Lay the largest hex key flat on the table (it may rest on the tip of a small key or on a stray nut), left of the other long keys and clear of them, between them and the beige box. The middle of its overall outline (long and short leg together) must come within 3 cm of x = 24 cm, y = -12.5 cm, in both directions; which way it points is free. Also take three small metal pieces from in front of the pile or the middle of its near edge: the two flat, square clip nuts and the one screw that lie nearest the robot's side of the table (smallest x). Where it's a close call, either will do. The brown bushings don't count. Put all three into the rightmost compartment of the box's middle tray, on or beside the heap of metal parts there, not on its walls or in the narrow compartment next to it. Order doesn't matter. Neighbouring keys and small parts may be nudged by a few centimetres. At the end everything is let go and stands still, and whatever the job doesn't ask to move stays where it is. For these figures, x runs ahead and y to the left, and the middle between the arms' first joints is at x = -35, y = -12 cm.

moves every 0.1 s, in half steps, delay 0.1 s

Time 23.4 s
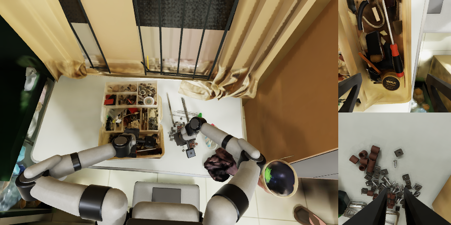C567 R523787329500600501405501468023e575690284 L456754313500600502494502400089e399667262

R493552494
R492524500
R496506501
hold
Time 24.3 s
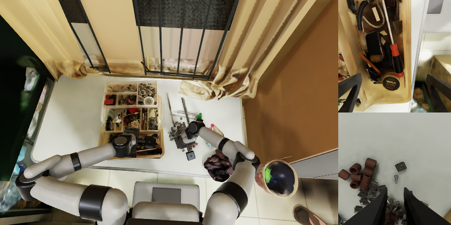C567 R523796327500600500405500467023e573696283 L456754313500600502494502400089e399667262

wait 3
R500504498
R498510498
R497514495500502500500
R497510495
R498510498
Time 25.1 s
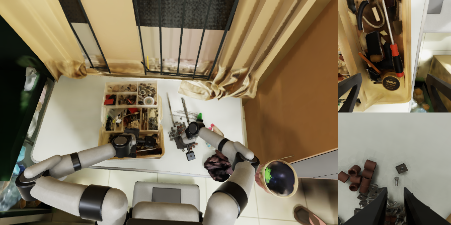C567 R523797327500600500405500468023e572697283 L456754313500600502494502400089e399667262

R498512498
R497514495
R497510495
R497510497
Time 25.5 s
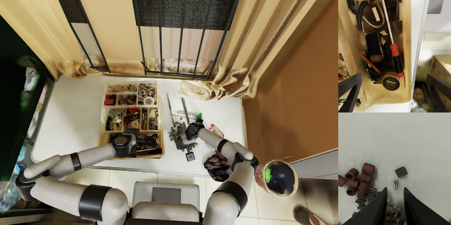C567 R523799327501600500405501468023e572698283 L456754313500600502494502400089e399667262

R498512500
R497514497
R496510499
R496506499
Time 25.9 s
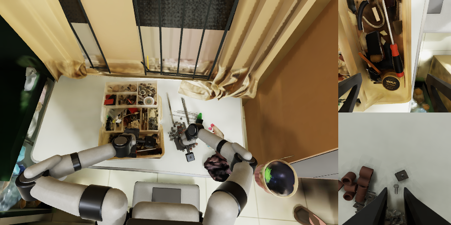C567 R523801327501600500405501468023e571699283 L456754313500600502494502400089e399667262

R498506500
R498508500
R498508500
R496506499
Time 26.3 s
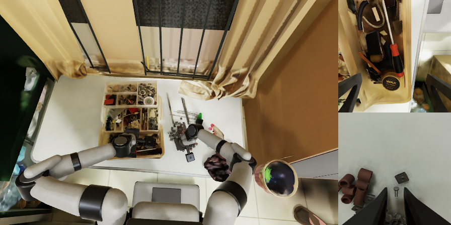C567 R523802327501600500405501468023e571700283 L456754313500600502494502400089e399667262

R500500500
hold
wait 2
R498500500500500500482
R498500500500500500482
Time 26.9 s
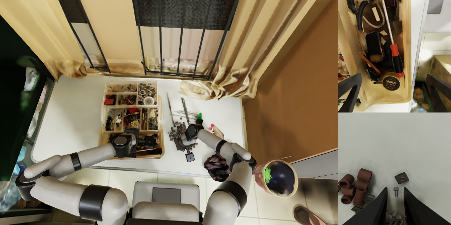C567 R523802327500600500405500468017e571700283 L456754313500600502494502400089e399667262

R500500500500500500494
hold
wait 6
R498472500
R498446500
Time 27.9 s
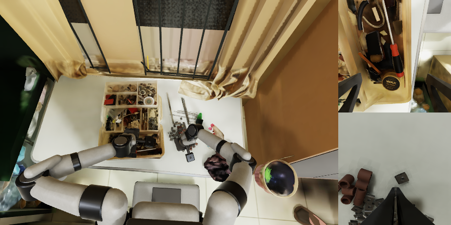C567 R523802326500600499405500468003e571699283 L456754313500600502494502400089e399667262

R484416507504504501500
R478404518508508500500
R461402518512510501500
R453404519515512499500
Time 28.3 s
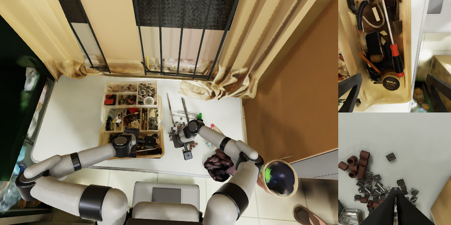C567 R518787328499600503404500472003e575692283 L456754313500600502494502400089e399667262

R447404517514514501500
R444404521514514501500
R436420531514514501500
R422432539514514501500
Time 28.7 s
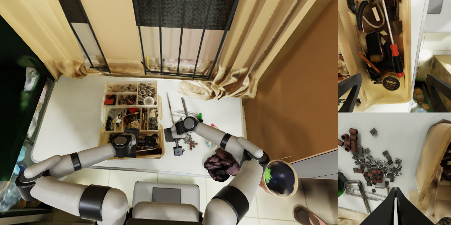C567 R507769333499599513401501483003e575684285 L456754313500600502494502400089e399667262

R405456545514512503500
R399474552514512503500
R412498549512512502500
R422510541510510502500
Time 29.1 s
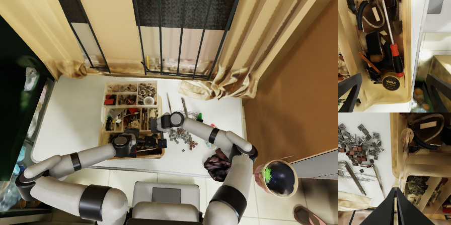C567 R490761343499597523400500493003e565685290 L456754313500600502494502400089e399667262

R448532522504504499500
R468544514
R482546506
R487544501
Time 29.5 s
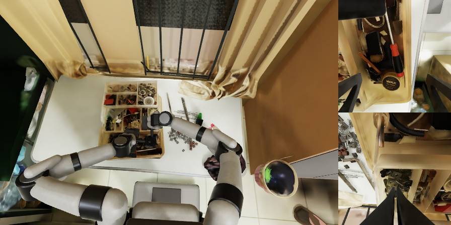C567 R481766348500596527400501497003e555690293 L456754313500600502494502400089e399667262

R492524498
R493510492
R497502495
R499502496
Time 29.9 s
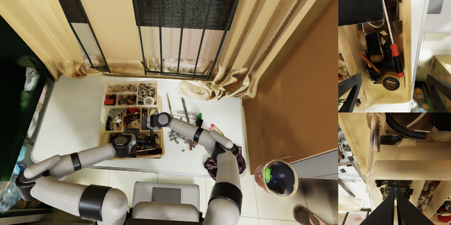C567 R480771349500596527400500497003e553693293 L456754313500600502494502400089e399667262

R499502496
R499502496
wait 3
R500498500500500500519
R500498500500500500519
R500496500500500500512
R500494500
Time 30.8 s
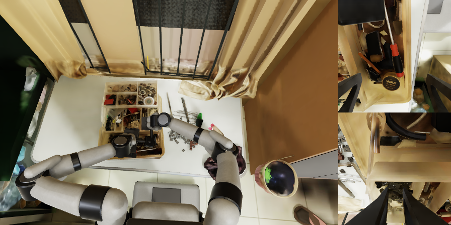C567 R480771349500596527400501497020e554693293 L456754313500600502494502400089e399667262

R507468495
R512440490
R550442476495488497500
R582460462491474496500
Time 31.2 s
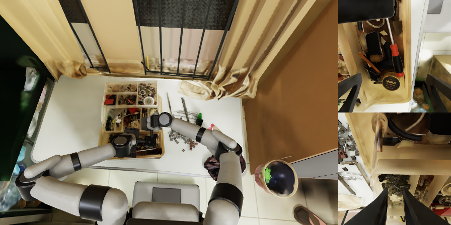C567 R481765346498597526400500494021e557690292 L456754313500600502494502400089e399667262

R608488451487466493500
R612504446487464493500
R601528440485460493500
R597544447485458493500
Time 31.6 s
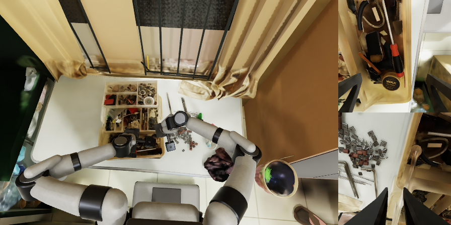C567 R499763335496599516405501469021e570682288 L456754313500600502494502400089e399667262

R586564453485460493506
R577578453485462493506
R567586453485462495506
R562586460483464494500
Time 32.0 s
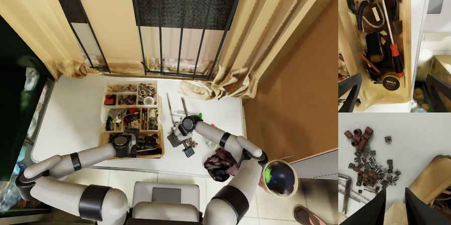C567 R515775326498600506419502442027e575685284 L456754313500600502494502400089e399667262

R540582474491482496500
R519578488
R495562493
R497550497
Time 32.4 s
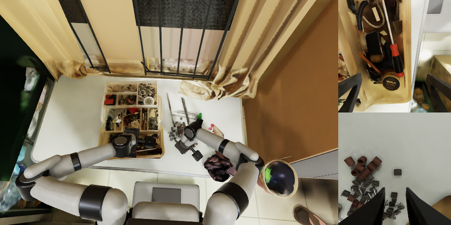C567 R524791322501600501426501432029e575695282 L456754313500600502494502400089e399667262

R494526499
R494510499
R496502501
hold
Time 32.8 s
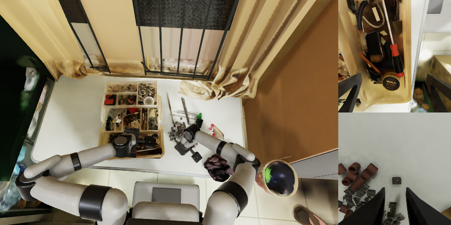C567 R523796321500600500426500432029e574698282 L456754313500600502494502400089e399667262

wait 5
R500504500
R498508500
R498512498
R498508498
R499508496
